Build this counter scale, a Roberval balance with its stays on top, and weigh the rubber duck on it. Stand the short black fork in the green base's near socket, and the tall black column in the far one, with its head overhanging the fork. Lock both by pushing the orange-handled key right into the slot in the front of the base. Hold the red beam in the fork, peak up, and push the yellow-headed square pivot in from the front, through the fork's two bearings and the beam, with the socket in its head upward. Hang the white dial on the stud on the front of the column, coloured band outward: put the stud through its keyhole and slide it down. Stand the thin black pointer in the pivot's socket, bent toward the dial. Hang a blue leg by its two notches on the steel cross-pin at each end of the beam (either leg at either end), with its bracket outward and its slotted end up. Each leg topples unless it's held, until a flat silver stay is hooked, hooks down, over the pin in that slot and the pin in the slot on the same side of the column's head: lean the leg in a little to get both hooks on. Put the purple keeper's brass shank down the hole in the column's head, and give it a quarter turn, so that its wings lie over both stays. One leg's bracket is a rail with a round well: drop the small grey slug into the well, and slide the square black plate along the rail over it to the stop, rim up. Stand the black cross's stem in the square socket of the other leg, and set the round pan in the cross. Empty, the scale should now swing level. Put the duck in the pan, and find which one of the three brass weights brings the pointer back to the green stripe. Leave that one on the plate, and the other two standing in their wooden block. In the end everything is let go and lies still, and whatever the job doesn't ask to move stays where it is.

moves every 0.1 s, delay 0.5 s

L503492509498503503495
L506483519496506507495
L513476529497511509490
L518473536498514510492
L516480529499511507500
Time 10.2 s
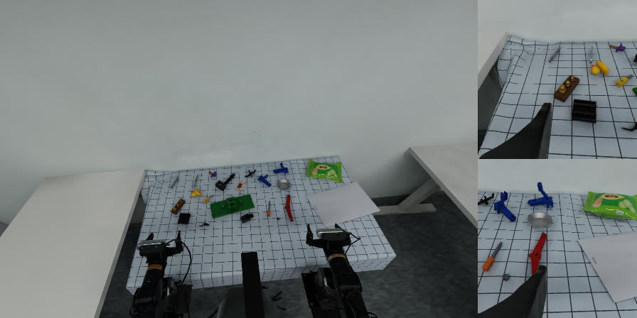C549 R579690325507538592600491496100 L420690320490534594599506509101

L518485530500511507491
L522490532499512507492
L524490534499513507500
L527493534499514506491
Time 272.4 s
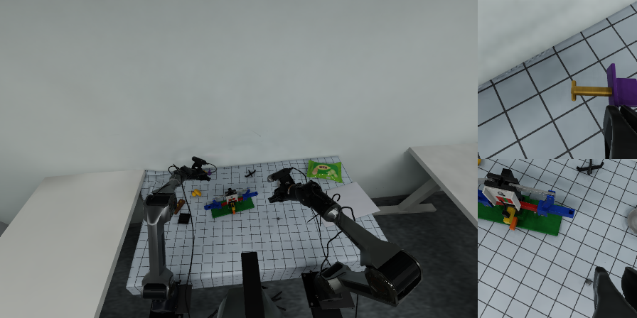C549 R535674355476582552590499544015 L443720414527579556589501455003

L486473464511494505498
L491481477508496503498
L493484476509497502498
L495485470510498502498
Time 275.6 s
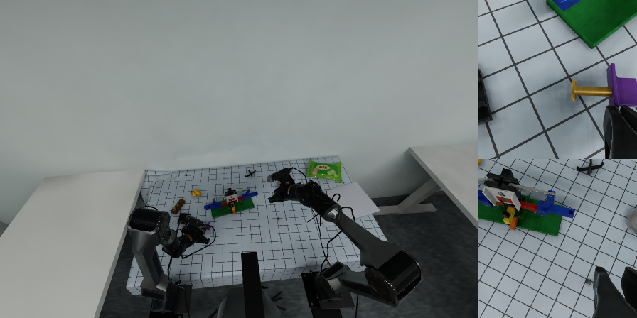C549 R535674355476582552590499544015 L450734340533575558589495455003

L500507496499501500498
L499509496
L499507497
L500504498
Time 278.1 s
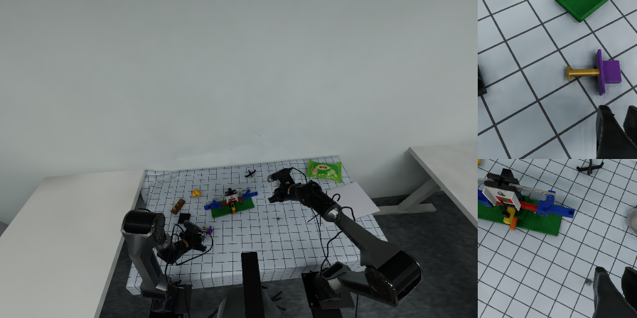C549 R535674355476582552590499544015 L448734331534579550585496448015

L490499500496516519500
L489498501496516519500
L488495503496516519500
L488493505496515519500
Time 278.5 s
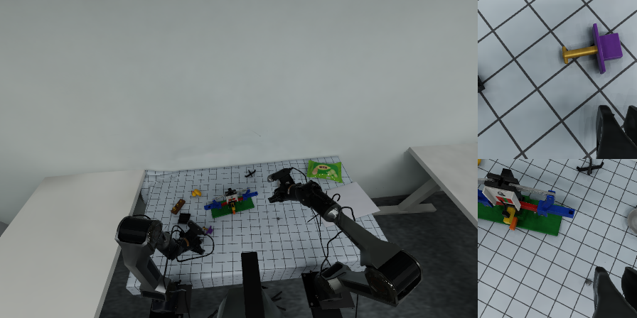C549 R535674355476582552590499544015 L446737328527588539576506435015

L487490506496515520500
L487489507496514520500
L488487508496514520500
L489485509497513520500
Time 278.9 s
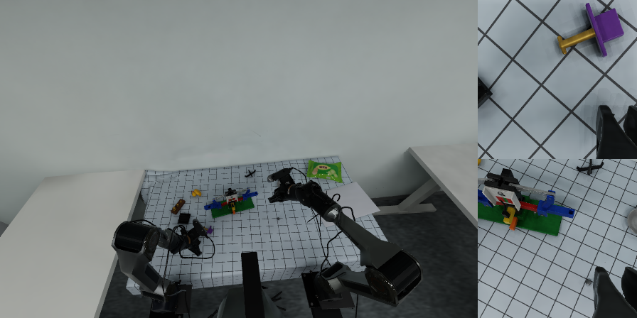C549 R535674355476582552590499544015 L443737328515594530561515422015

L491482511498513520500
L491480512498514521500
L493479513498513521500
L495478513498513521500
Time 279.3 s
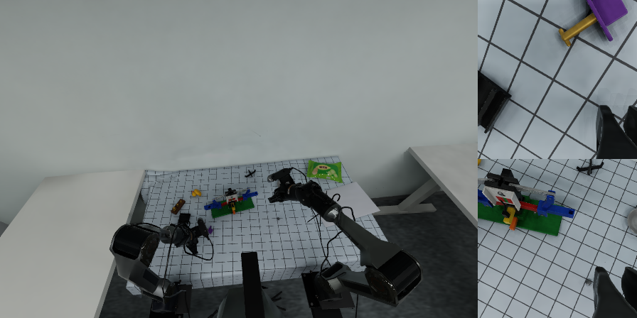C549 R535674355476582552590499544015 L439735329497597522540522411015

L499478513498513520507
L502479513497513521507
L507480513497513521518
L510481513497514521515
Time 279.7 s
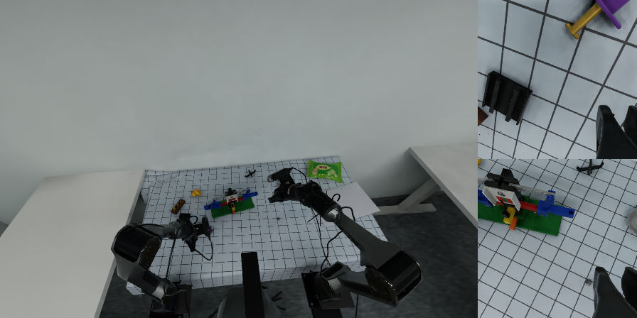C549 R535674355476582552590499544015 L437731332482596521524525406015

L516484511497514521513
L520487510498514520506
L526492508498515520500
L530497506497515520500
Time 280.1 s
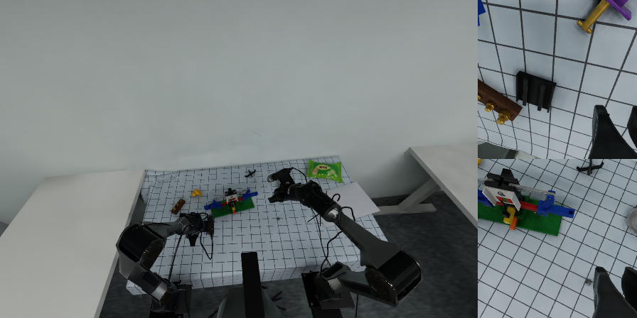C549 R535674355476582552590499544015 L438725336466591521504524403029

L532505502497515519500
L530509499497514516500
L524508498498511513500
L519508497498508510500
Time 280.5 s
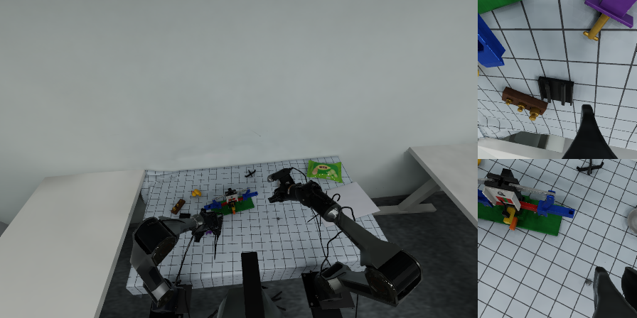C549 R535674355476582552590499544015 L446723339450583525480517404041

L515507497499506509500
L512506497500505508500
L510504497500504507500
L508501498500503506500
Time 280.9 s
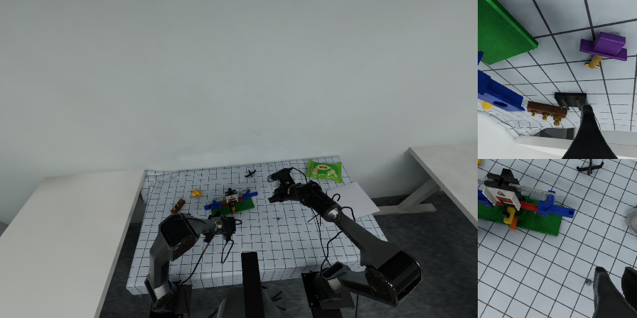C549 R535674355476582552590499544015 L456728339443576530463508407041

L507500499501503505500
L506499499501503504500
L506500499501503504500
L507500499501502504500
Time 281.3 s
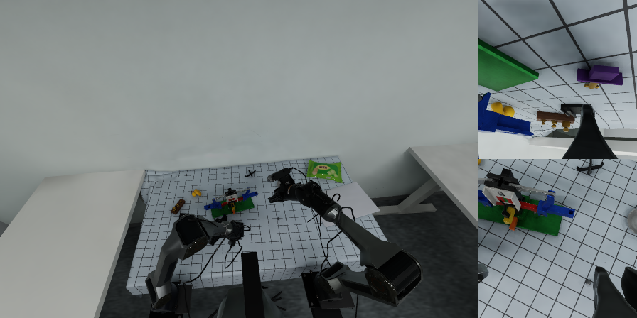C549 R535674355476582552590499544015 L460732338440574531457503410041

L506498500501502504500
L504496500501501504500
L501494500501500503500
L501494501501500503500
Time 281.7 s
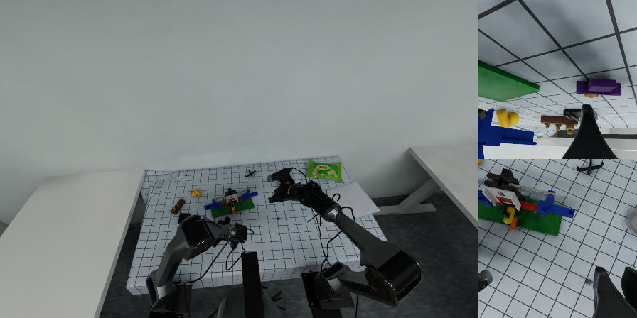C549 R535674355476582552590499544015 L461734337439573532454501411041

L501494501
L500494500
L500495500
L500497500
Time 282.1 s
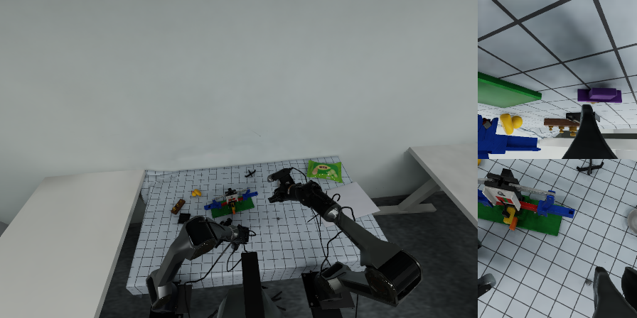C549 R535674355476582552590499544015 L463735337439572533453500412041

hold
hold
hold
hold
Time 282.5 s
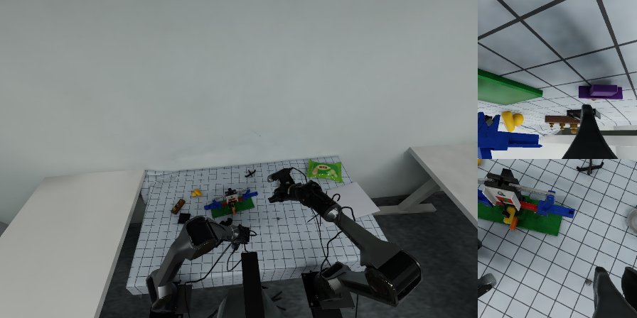C549 R535674355476582552590499544015 L463734337437570533453500412041

L495506503
L490510505500499499500
L489513506
L488514506
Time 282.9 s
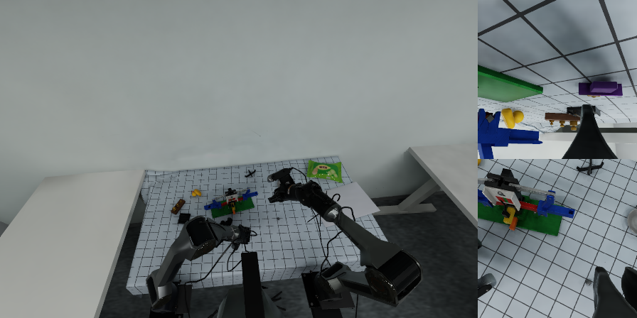C549 R535674355476582552590499544015 L463734337437570533453499412041

L488513505
L489511504
L491510504
L491510504
L491510503
L491510503
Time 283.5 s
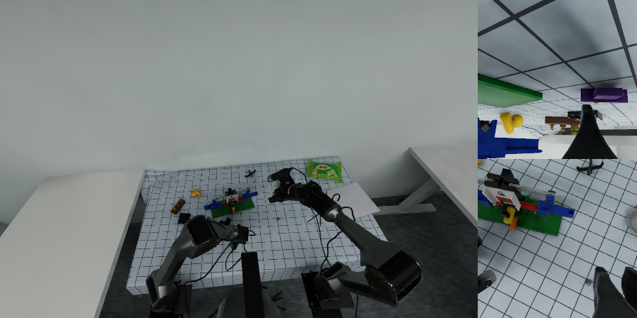C549 R535674355476582552590499544015 L460737339437570533453499412041

L493508502
L494506501500499499488
L495504500500499499488
L496504500500499499493
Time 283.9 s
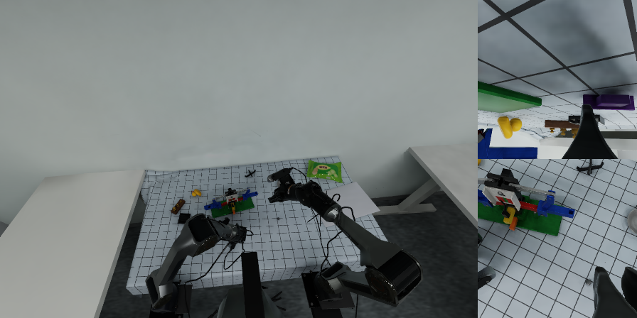C549 R535674355476582552590499544015 L458739340437570534452499412041

L496504500
L496504500
L497503499
L498502499500500499493
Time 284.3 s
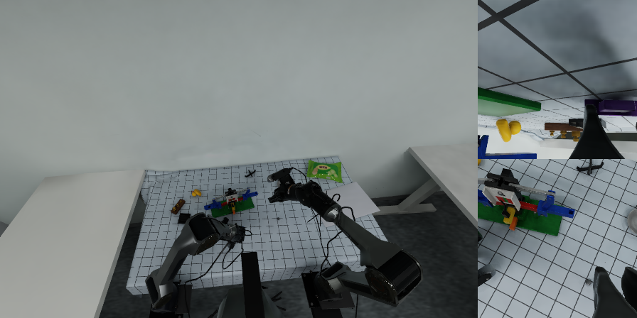C549 R535674355476582552590499544015 L457740340437570534453500412030

L499501500500500499493
hold
hold
hold
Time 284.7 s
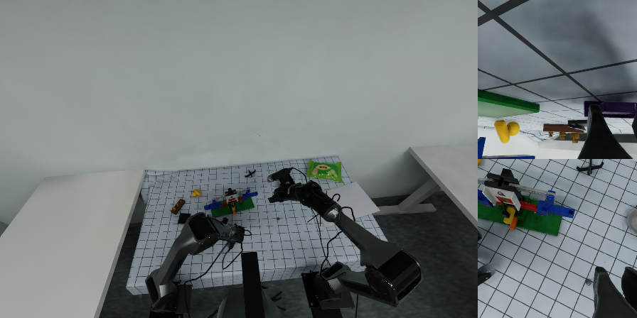C549 R535674355476582552590499544015 L457741340437570533453500412029

hold
L500500500500500500477
L500500500500500500477
L500500500500500500478
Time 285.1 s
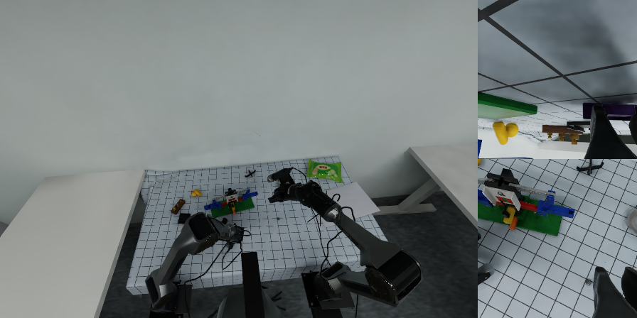C549 R535674355476582552590499544015 L456741340438571533453500412024

L500500500500500500478
L500500500500500500478
hold
hold
hold
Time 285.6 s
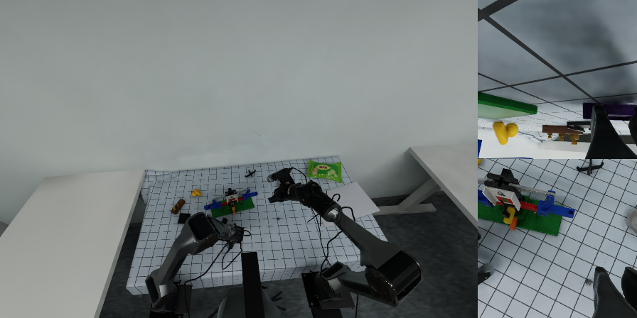C549 R535674355476582552590499544015 L456741340438571533453500412023

hold
R493507504504498501500 L500489499499499498490
R486514508508496501500 L500479498499497497490
R477521512511493503500 L499472495498494493490
R471526515513491504500 L499469492497492491490
R469529516515490505500 L498470490495489489490
R468530517516489504500 L499472489494488487490
R476520513512492503500 L499480490495491490490
R476520513512492504500 L501482490495492489490
R474522515513491505500 L504481490495491487490
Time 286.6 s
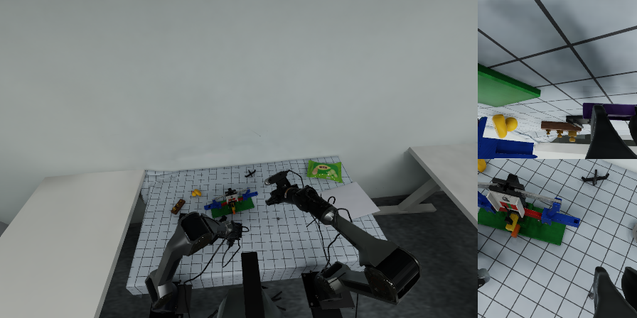C549 R530680357470576558587497549015 L457734340442576530458504409023

R478520512511492504500 L505485492496493489490
R479521514513493503500 L509484494495493486490
R478523517514493504500 L513483495495492484490
R483519513512494503500 L512485496496494486490
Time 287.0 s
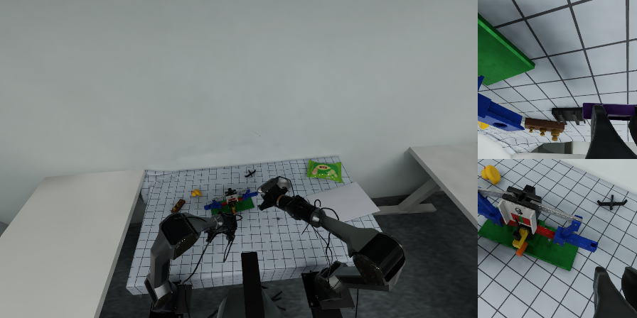C549 R520689362459564565581493558015 L456726337452585519471505404023

R490510508507497502500 L517483499497494484490
R495502503503498501500 L522480501497494481490
R498501501 L527476505497493477490
R499502500 L530473507498493475490
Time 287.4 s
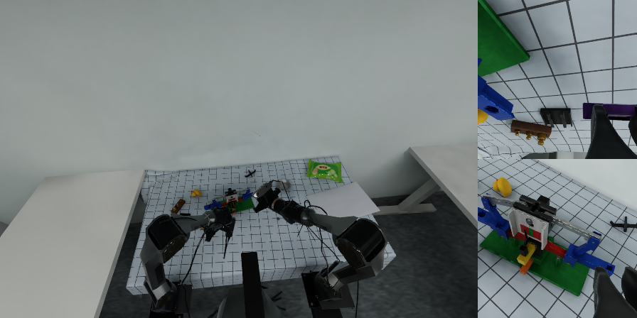C549 R514696366452554569577489563015 L457722336461591512480504402023

R499502500 L531472511499493474490
R499502500 L532471514500494474490
R499502500 L533469518501494474490
L533467521502495474490
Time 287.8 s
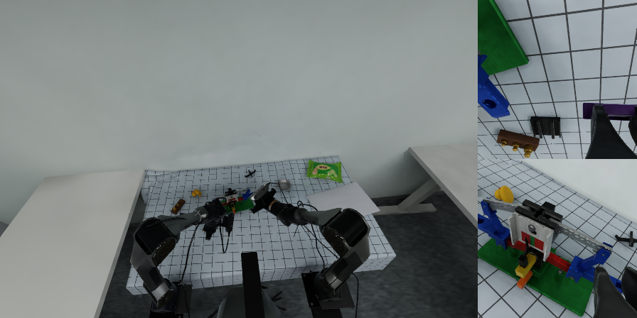C549 R511698367448549570575487565015 L462716335480598505491503400023

L532465525503495474490
L531464528504496474490
L529464532505496475490
L528464535506495476490
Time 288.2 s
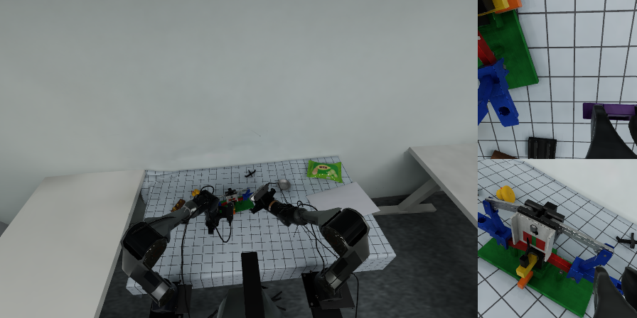C549 R511698367448549570575487565015 L469709340506600503502503400023

L522472527505497482490
L519476529505497483490
L517477533505496482490
L515480529504497485490
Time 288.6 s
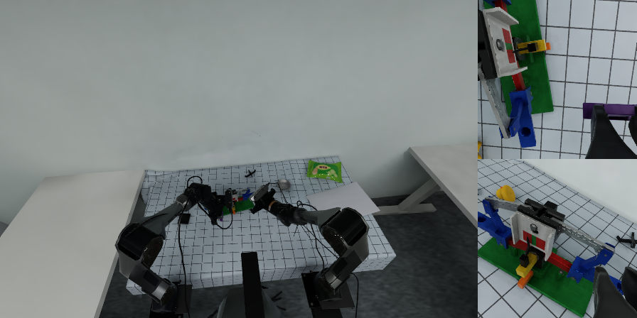C549 R511699367448549570575487565015 L476700349531595508510505401023

L513482530504496486490
L512485528504497487490
L510487528504497488490
L509489520503498491490
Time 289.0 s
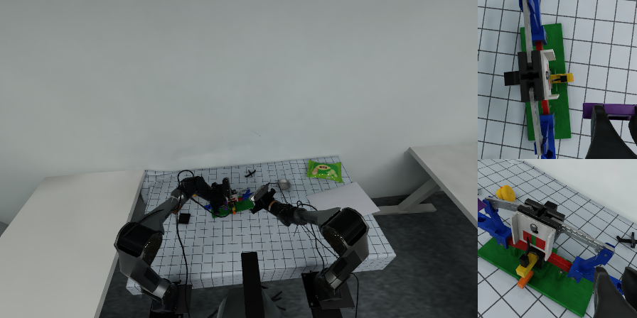C549 R511699367448549570575487565015 L480693358547587514517507402023

L508491518503499492490
L508492517502499493490
L507493517502499493490
L507493515502499494490
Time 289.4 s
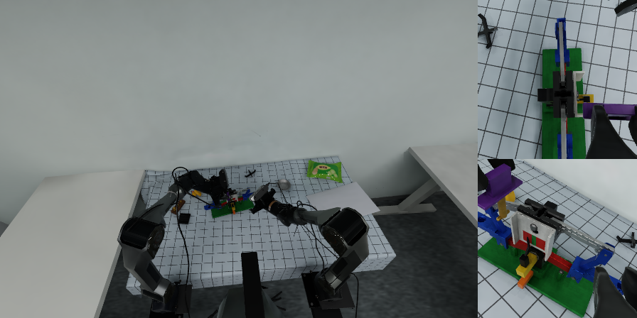C549 R511699367448549570575487565015 L481691366556581519523507403023

L507493511503499495490
L507495509502500496490
L506497509501500497490
L506500508
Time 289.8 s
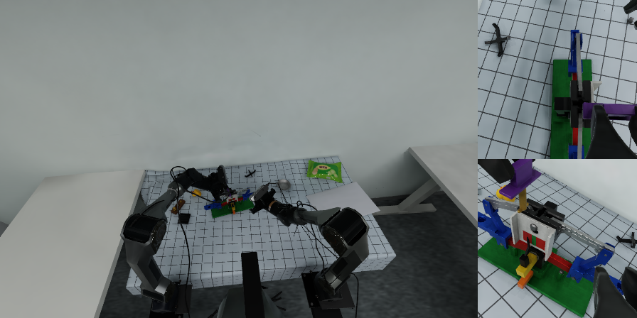C549 R511699367448549570575487565015 L482691370559578521525506403023

L506499508
L506497506
L506494505502500497490
L506493505502500497490
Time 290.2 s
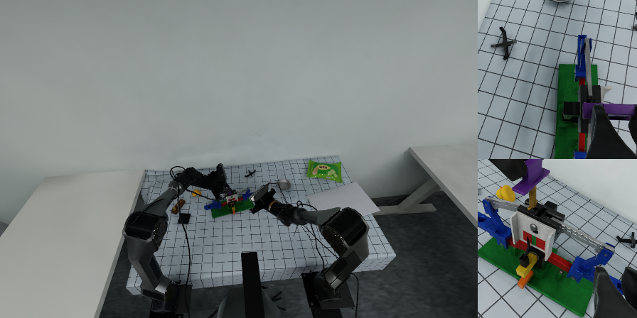C549 R511699367448549570575487565015 L482692372561576521527506404023

L506494504
L506494503
L506494503
L505495503
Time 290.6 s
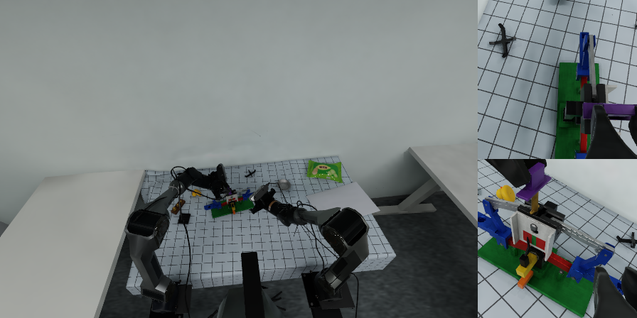C549 R511699367448549570575487565015 L482693373561576521527505404023

L504496502
L503497501
L502499500
hold
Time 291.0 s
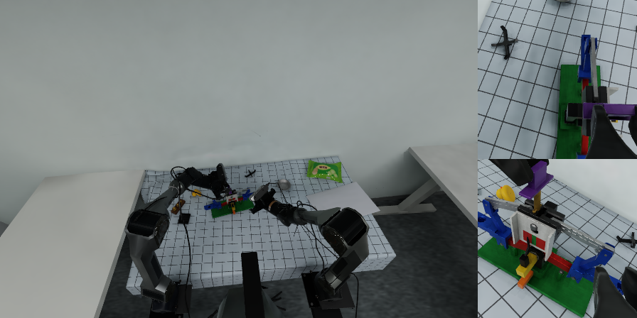C549 R511699367448549570575487565015 L482692373562575522528505404023

hold
hold
L500501498498501501490
L500502498
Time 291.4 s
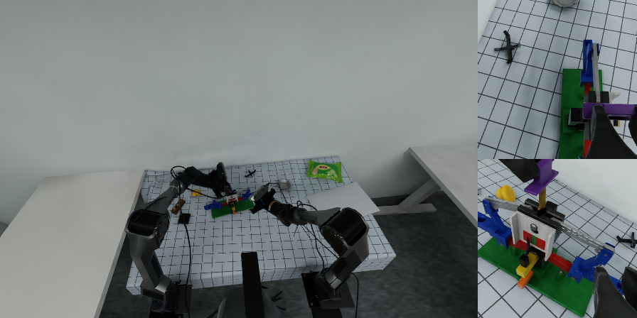C549 R511699367448549570575487565015 L483691374563575523528506404023

L500504498497501501490
L500506497497501501490
L500507497497501501490
L500507497497500501490
L500508498497500501490
L500508498497501501490
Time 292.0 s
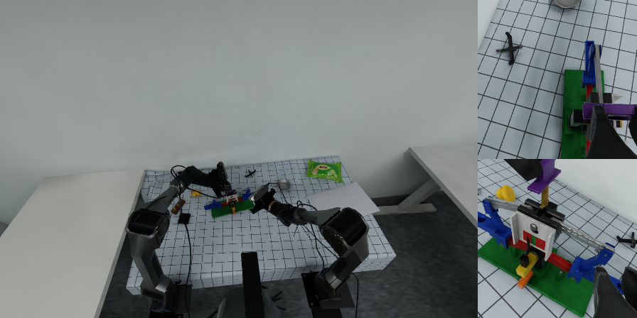C549 R511699367448549570575487565015 L483692375562575523527506404023

L500510499497501502490
L500513498496501502490
L499513497497500502490
L499516497497500502490
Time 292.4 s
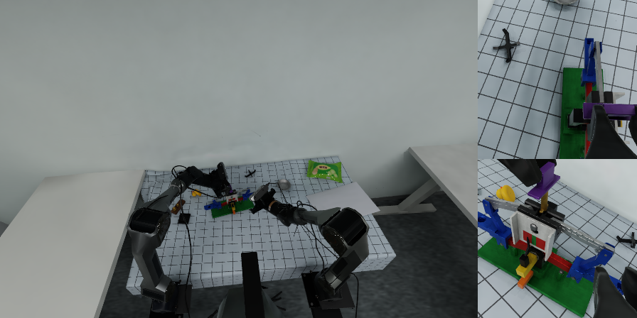C549 R511699367448549570575487565015 L483693375562575522528505404023

L498519496497500502490
L498520496497500502490
L500500500500500500490
hold
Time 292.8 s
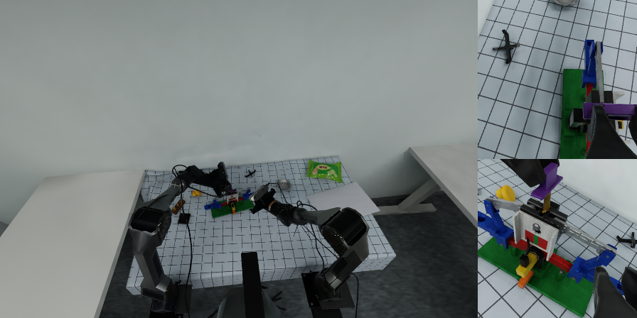C549 R511699367448549570575487565015 L483693376563575521527504404023

L500502500
L500502500
L500500500
L499498499
L500495498499500502490
